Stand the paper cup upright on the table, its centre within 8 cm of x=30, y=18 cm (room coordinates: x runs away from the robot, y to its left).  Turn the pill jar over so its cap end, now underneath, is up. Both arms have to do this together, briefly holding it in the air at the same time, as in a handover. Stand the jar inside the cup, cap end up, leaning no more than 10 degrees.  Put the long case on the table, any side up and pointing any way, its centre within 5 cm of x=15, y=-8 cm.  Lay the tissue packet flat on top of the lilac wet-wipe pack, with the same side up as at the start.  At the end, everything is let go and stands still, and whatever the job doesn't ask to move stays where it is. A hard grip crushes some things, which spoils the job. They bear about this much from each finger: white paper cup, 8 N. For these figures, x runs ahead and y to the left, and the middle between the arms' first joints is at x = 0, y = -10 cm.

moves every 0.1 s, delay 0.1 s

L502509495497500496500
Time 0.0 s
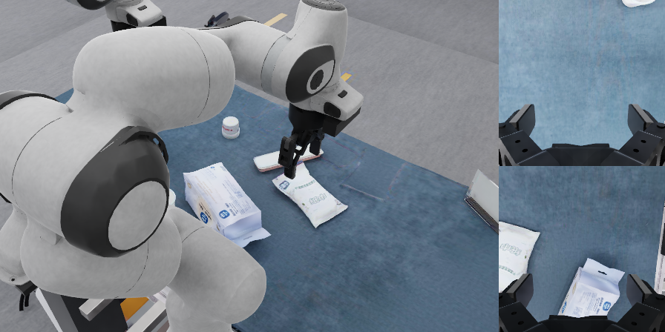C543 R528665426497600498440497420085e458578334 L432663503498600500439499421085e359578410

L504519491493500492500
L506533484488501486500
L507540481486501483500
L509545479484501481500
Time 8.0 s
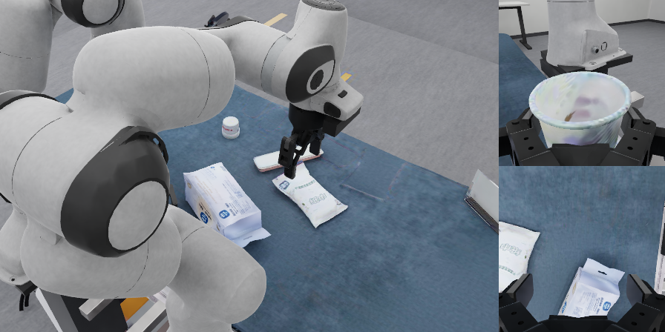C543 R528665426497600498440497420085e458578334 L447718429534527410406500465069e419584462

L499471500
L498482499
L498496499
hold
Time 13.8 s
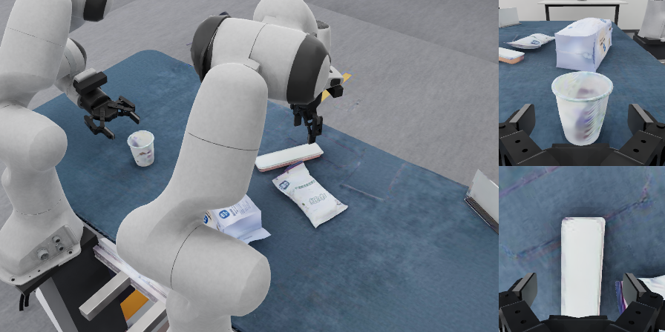C543 R540718515499600501539501408078e506597416 L414717517574527438436499423085e400603499

hold
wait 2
R500512499499501500500
R501524498500502500500
R502535499
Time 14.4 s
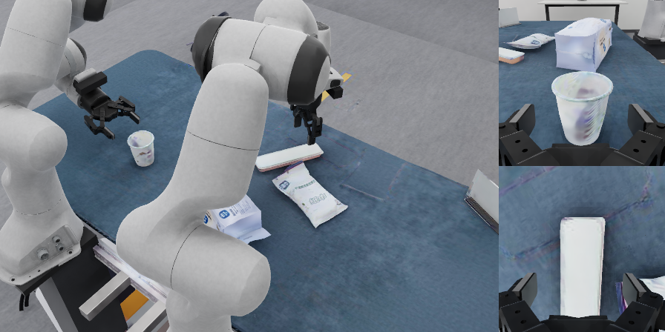C543 R540720515499600500538501407078e507599417 L414717517574527438436499423085e400603499

R502536500501501500500
R501527500500501500460
R501519502500501499460
R501507502500500499460
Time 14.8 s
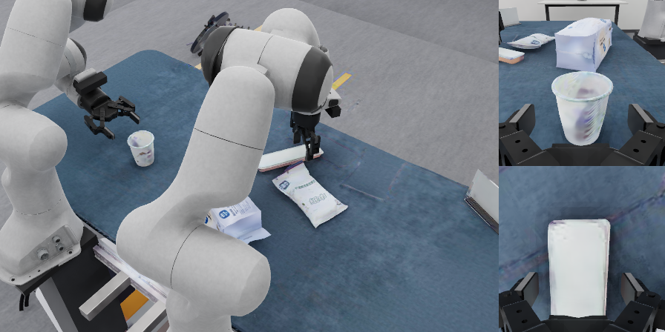C543 R540734514499600500536501407071e509605422 L414717517574527438436499423085e400603499

R500502501500500500460
R501499500500500500460
R501500500500500500460
R500500500500500500460
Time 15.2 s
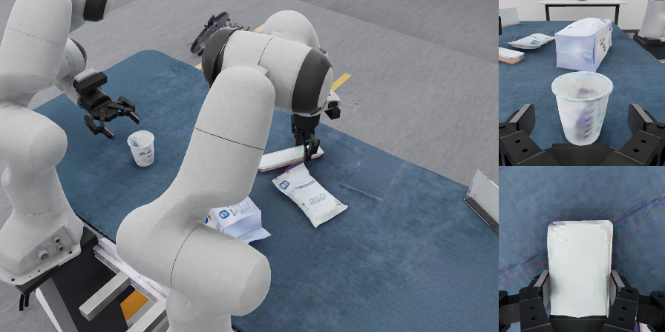C543 R540735514499600500536501407051e509606422 L414717518574527438436499423085e400603499

R500500500500500500460
R500485500
R500470500
R491450493500492500490
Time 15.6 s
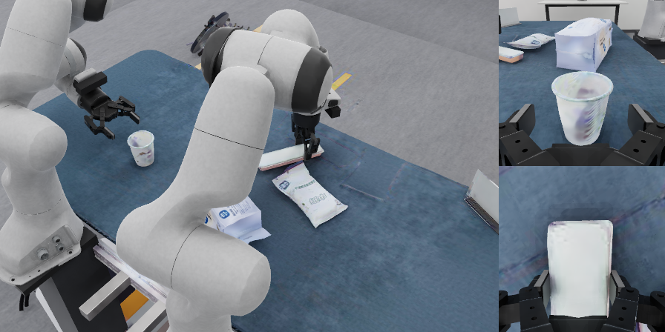C543 R540732515499600501536501407051e508604421 L414717518574527438436499423085e400603499

R482443486500485500490
R472445478500480500490
R468448474500477500490
R457466466500477501490
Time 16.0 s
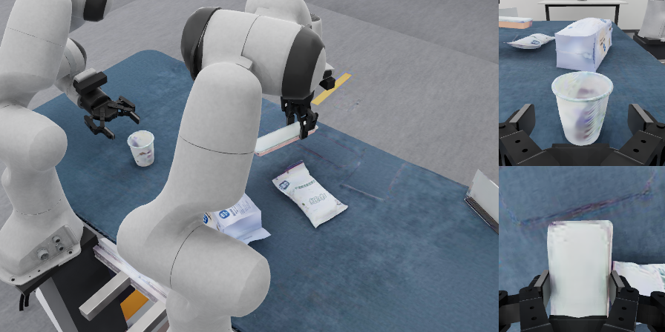C543 R532709509500600501559501419051e502590409 L414717518574527438436499423085e400603499

R449481460500477501490
R444497457500478500490
R445500459501479500490
R446500459501479500490
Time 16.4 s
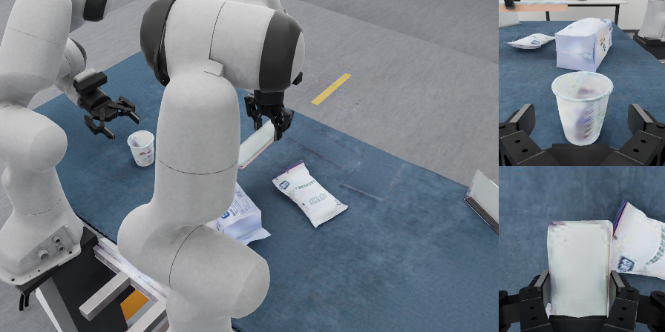C543 R511701493499600499583500444051e492578394 L414717518574527438436499423085e400603499

R446499459501479500490
R445499459500479500490
R445499459500479500490
R446499460501479500490
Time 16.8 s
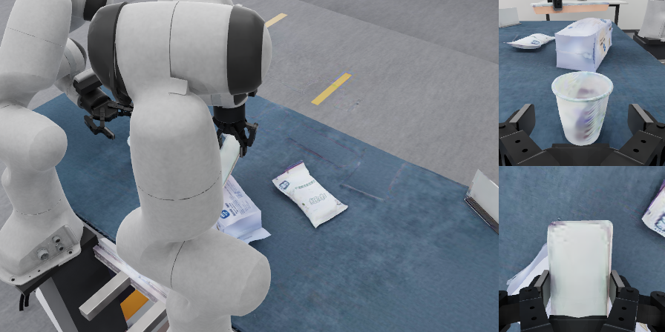C543 R487701476499600499597500474051e480572379 L414717518574527438436499423085e400603499

R446499459501479500490
R446503459500479501490
R446507461500478501490
R455526467501477500490
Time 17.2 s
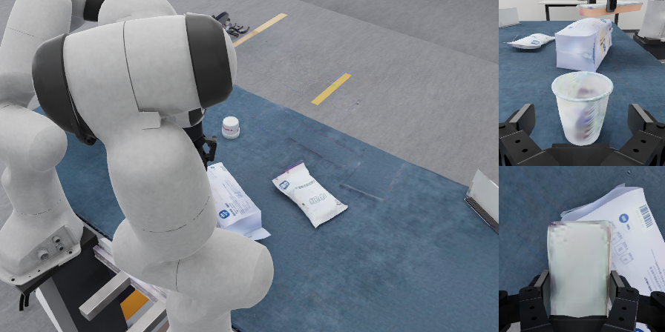C543 R463702459499600499600501508051e471571366 L414717518574527438436499423085e400603499

R462543471501477500490
R474553480500481501490
R482550488500484501490
R492542497501491500490
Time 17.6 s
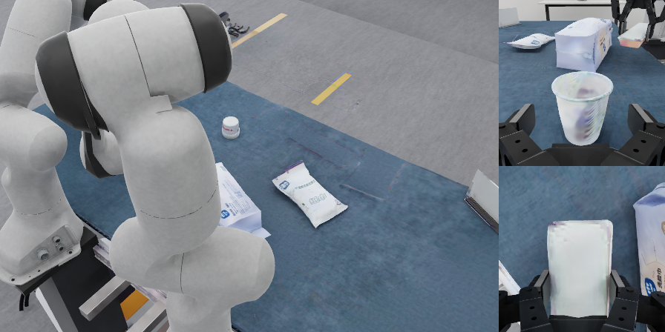C543 R448719447499600498592501539051e471572373 L414717518574527438436499423085e400603499

R497538499
R501527501
R501519502
R499506502
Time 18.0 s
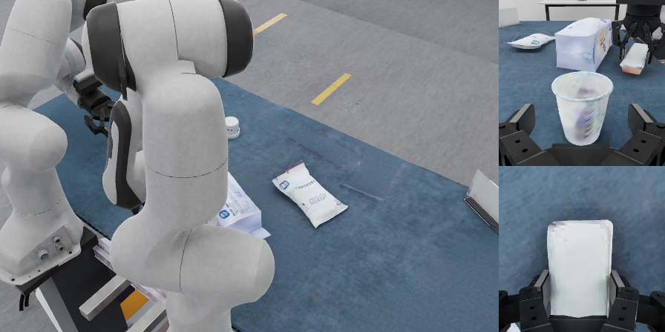C543 R447733446499600499590501544051e477577393 L414717518574527438436499423085e400603499

R498501500
R500499500500500500517
R501500500500500500517
R501500500500500500517
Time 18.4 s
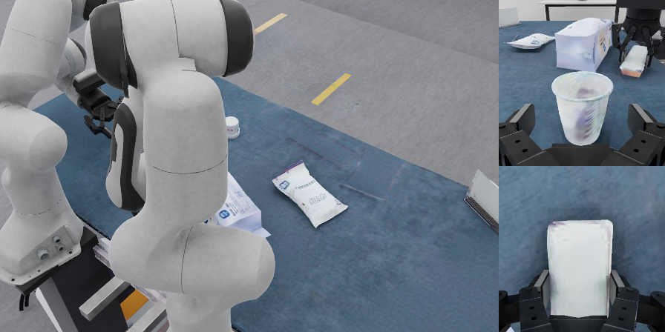C543 R447734446499600499590501544053e477578395 L414717518574527438436499423085e400603499

R500500500500500500512
hold
hold
hold
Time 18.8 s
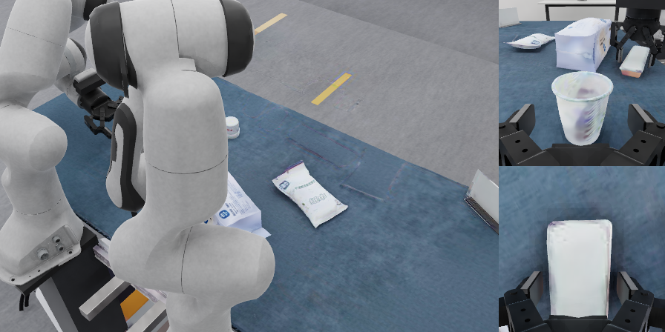C543 R447734447499600499590501544068e476577393 L414717518574527438436499423085e400603499

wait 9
R500486500
R500473500
R504453500500502497466
R503444500499504496466
R508438505497509491469
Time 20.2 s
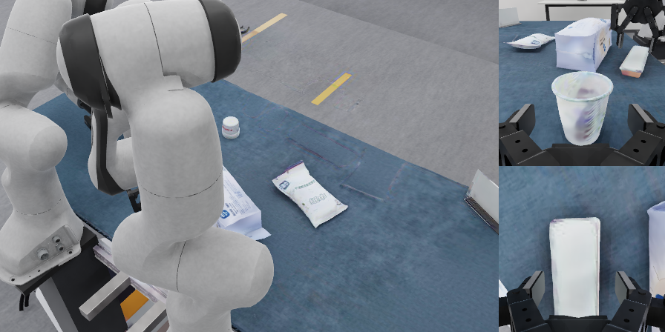C543 R448721447502600499591499541060e472573378 L414717518574527438436499423085e400603499

R514439510495515487478
R526447519494518484487
R531453525495518484500
R541472532495518483500
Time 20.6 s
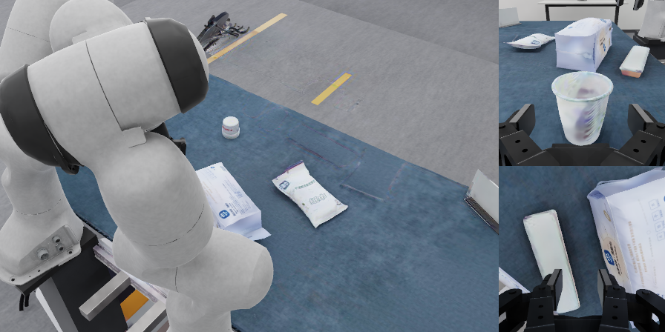C543 R456696452521597491596481521034e466572361 L414717518574527438436499423085e400603499

R545487537495518484500
R549500542495517485500
R550500542495516485500
R547498541496516485500
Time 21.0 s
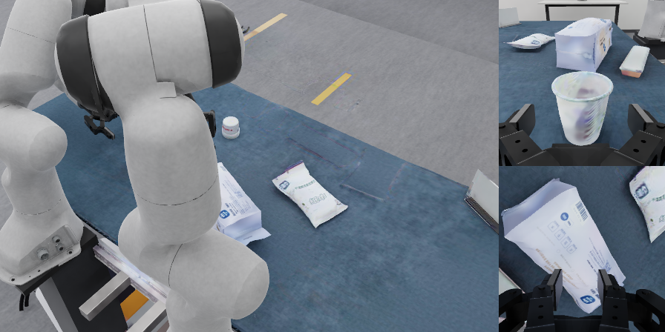C543 R477691467539589477591459497034e475574381 L414717518574527438436499423085e400603499

R546498540496516485500
R549499540495516485500
R548501540495516485500
R545510539495517484500
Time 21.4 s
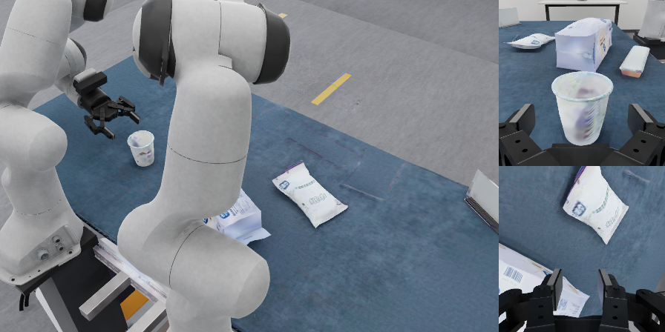C543 R499691484550577461576439479034e490586407 L414717518574527438436499423085e400603499

R543518537495518483500
R532538530494519483500
R524549524494519484500
R515552517495516485500
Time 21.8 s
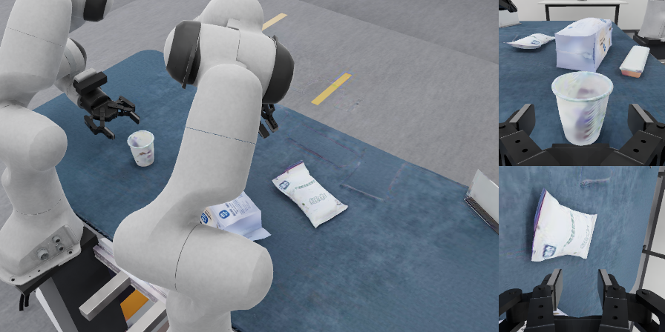C543 R516702496554560441551421466034e493610429 L414717518574527438436499423085e400603499

R511548514496513487500
R505533510498510491500
R504524508498507494500
R501511505499504497500
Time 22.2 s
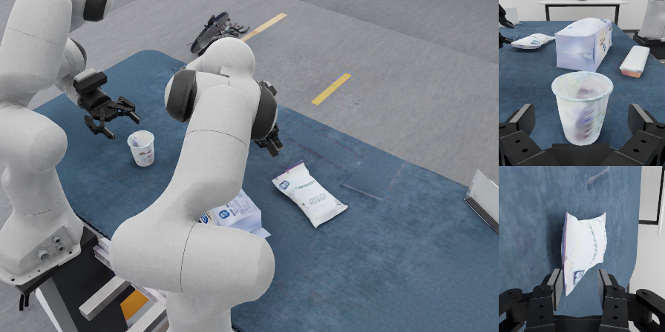C543 R521721500552548429529412462034e488639441 L414717518574527438436499423085e400603499

R500507503
R498503501
hold
hold
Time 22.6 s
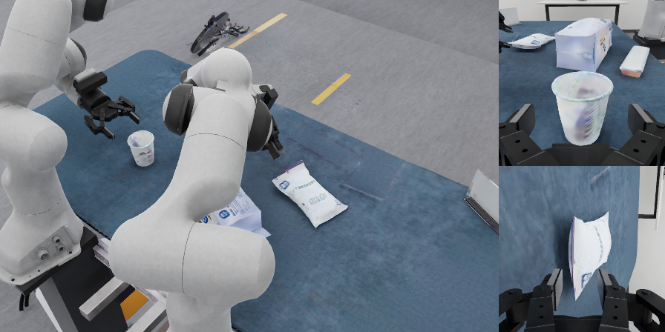C543 R521723501550546427527411462034e487647442 L414717518574527438436499423085e400603499

hold
R505510493
R511520485
R517522476
R518515473
R513505478501500500466
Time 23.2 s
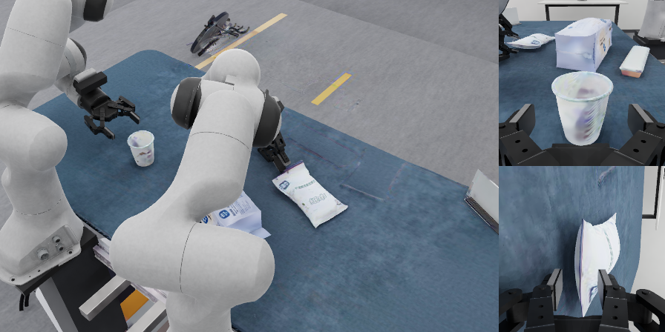C543 R527730494551546427527411463034e491642441 L414717518574527438436499423085e400603499

R509502483501500500466
R503502492500500500469
R500501498500499500478
R498501501500499500487
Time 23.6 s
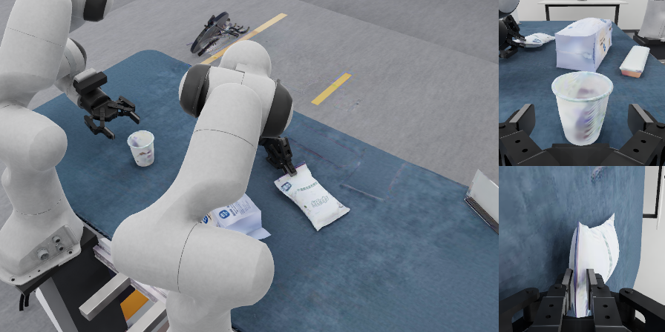C543 R530731488550546427527411462010e495634439 L414717518574527438436499423085e400603499

R498501501500500500493
R500501500500500500493
R500501500500500500493
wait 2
R499486500
R499472500
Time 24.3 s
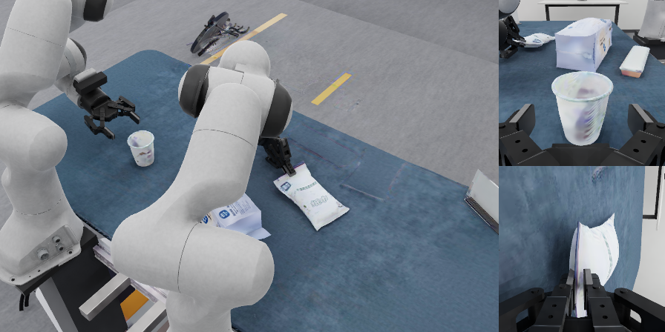C543 R530731489551546427527411463007e495633439 L414717518574527438436499423085e400603499

R496449499
R492438496500501500493
R486435493
R481437492499502499493
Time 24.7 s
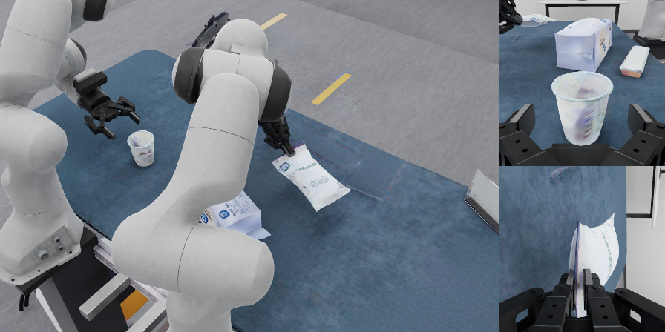C543 R528709489550546427526411462007e494621435 L414717518574527438436499423085e400603499

R465452486
R450465482499502499493
R439485478
R438495478500502499493
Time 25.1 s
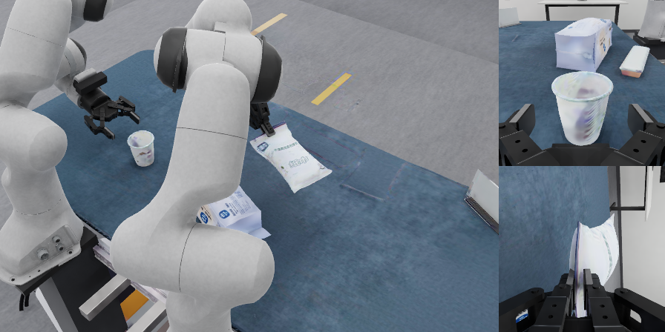C543 R511691483549545425524411462007e488608430 L414717518574527438436499423085e400603499

R439502477
R439500477499502499493
R445504480
R452511483500502499493
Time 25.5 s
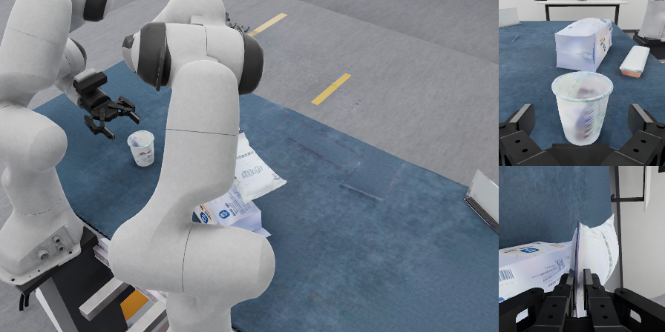C543 R484691474548544424522410462007e480605428 L414717518574527438436499423085e400603499

R472516489
R485516494
R496508498
R498501499
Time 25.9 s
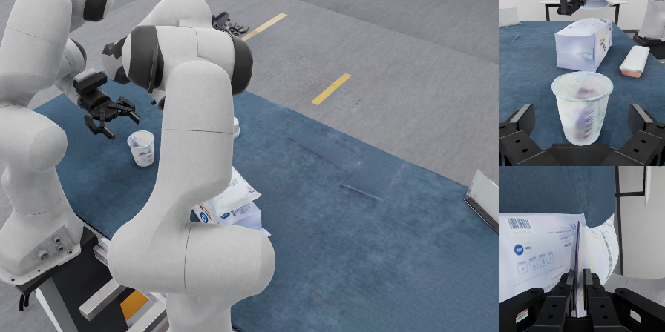C543 R473697470548543424521410462007e477606429 L414717518574527438436499423085e400603499

R500498500
R500498500
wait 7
R502507501499500503493
R503514502498501507493
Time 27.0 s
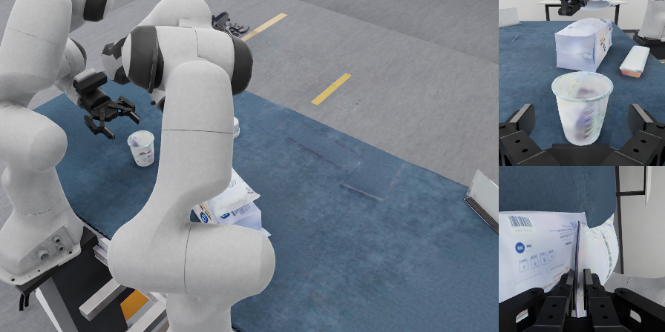C543 R473697470547544423522410462007e477607429 L414717518574527438436499423085e400603499

R504519503498501507493
R504518503498501506493
R500513503
R499511502
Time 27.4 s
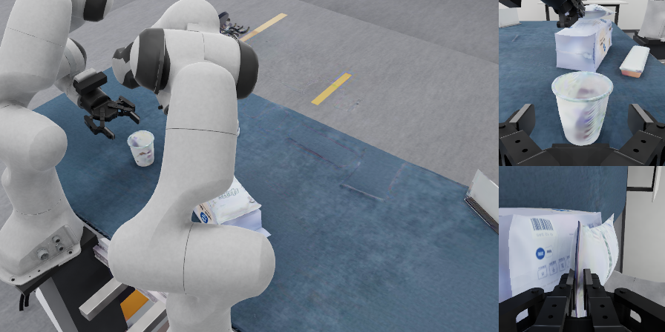C543 R474703470542545422529411465007e479609431 L414717518574527438436499423085e400603499

R499507502
R500503502
R500501502500500500527
R500501502500500500527
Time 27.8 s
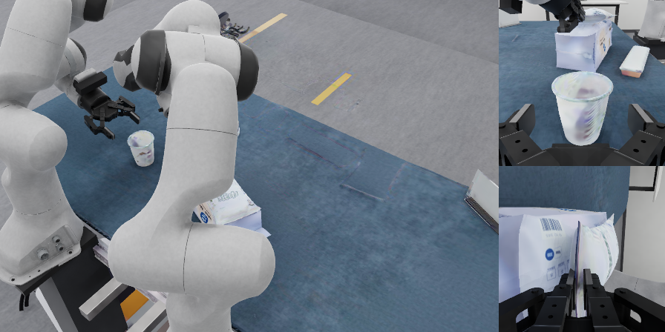C543 R474705470542545421530411465007e479610432 L414717518574527438436499423085e400603499

R500502501500499500526
R500502501500499500518
R500501501500500499509
hold
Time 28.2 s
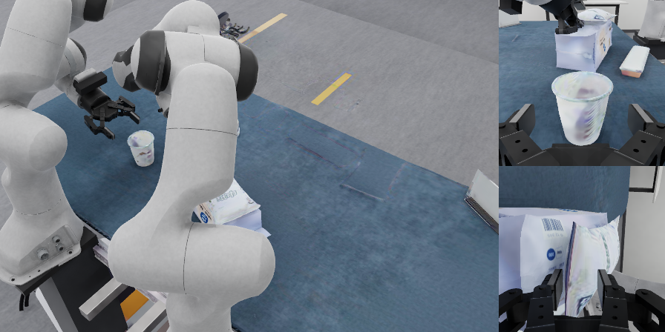C543 R474705470543545422530411465034e479611432 L414717518574527438436499423085e400603499

hold
hold
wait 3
R494498511
R488495523
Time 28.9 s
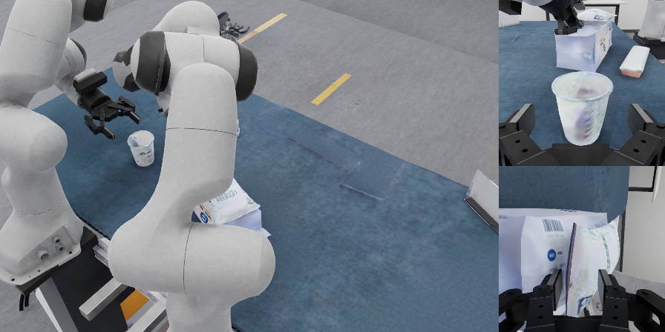C543 R474705471542545421529411465034e478612432 L414717518574527438436499423085e400603499

R482484533
R483474536
R495482542509500504540
R507496547517501509540
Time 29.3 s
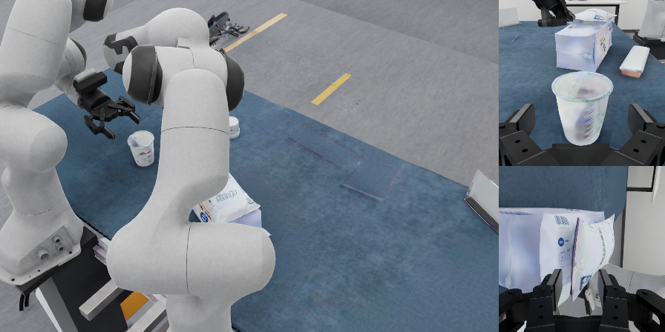C543 R467699484542548423530412462035e474620436 L414717518574527438436499423085e400603499

R519511546522502512538
R520516544523502512529
R517520544525501512521
R516518543524501511513
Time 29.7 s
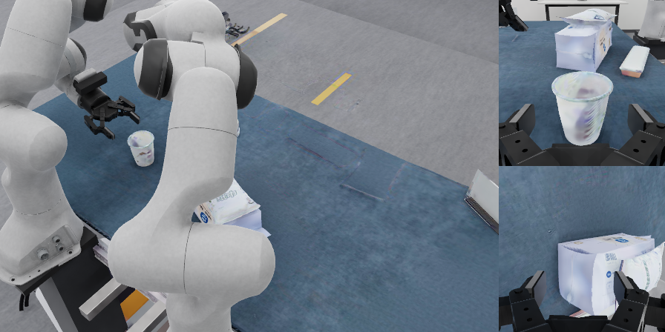C543 R473703505529576442542436436066e480616435 L414717518574527438436499423085e400603499

R517518544524501512500
R518518545524501512500
R516518543524501512500
R515516541523501511500
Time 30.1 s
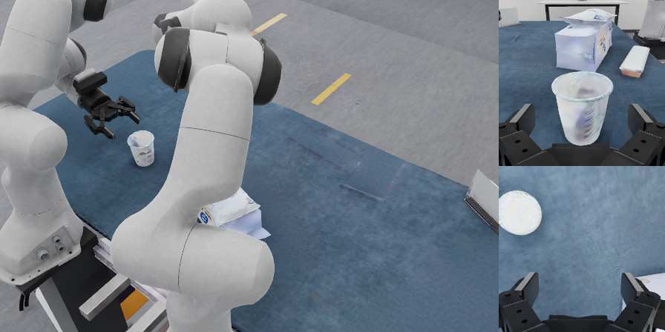C543 R481710526513596474549471418075e490610431 L414717518574527438436499423085e400603499

R511512530517500508500
R507509521512500506500
R501504513507500504500
R501502507504500502500
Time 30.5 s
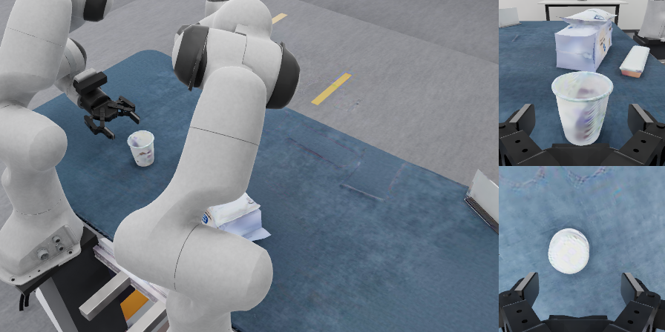C543 R486714538501600497549496413075e497609429 L414717518574527438436499423085e400603499

R501502503502500501500
R500501505503500502500
R500502503
hold
